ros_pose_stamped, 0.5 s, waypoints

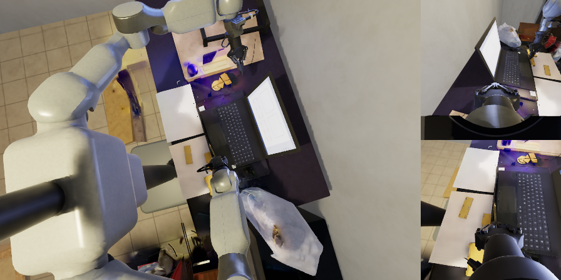R 378 17 48, -2 35 -94, 98 19 5, 7. L 593 370 192, 17 -62 -76, -96 -27 0, 2. Camera 345 -11 989, 3 13 -99, 97 -24 0
right_pose: {position: {x: 0.3780, y: 0.0170, z: 0.0480}, orientation: {x: -0.624, y: -0.761, z: -0.130, w: 0.119}}
right_gripper: {position: 0.0070}
left_pose: {position: {x: 0.5927, y: 0.3699, z: 0.1917}, orientation: {x: 0.748, y: -0.569, z: 0.273, w: 0.209}}
left_gripper: {position: 0.0017}

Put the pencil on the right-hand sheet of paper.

right_pose: {position: {x: 0.2885, y: -0.0166, z: 0.0875}, orientation: {x: -0.624, y: -0.762, z: -0.129, w: 0.116}}
right_gripper: {position: 0.0000}
left_pose: {position: {x: 0.6784, y: 0.3385, z: 0.2466}, orientation: {x: 0.773, y: -0.525, z: 0.294, w: 0.201}}
left_gripper: {position: 0.0000}
